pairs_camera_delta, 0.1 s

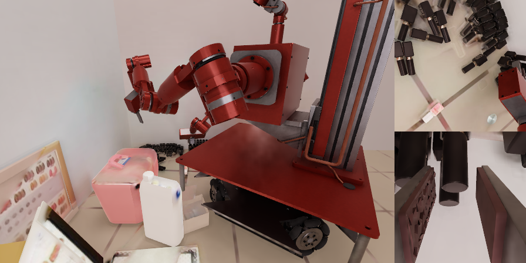R -47 67 1339, -12 41 91, -99 5 -15, 24. L -273 -91 1041, 4 63 77, 46 -70 55, 94. Camera 611, 0 -94 -34

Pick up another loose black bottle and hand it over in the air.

R: position x=-5 y=-11 z=-32 rotation rx=-0.5 ry=-7.0 rz=-7.9 grip=+6 | L: position x=+0 y=+0 z=+0
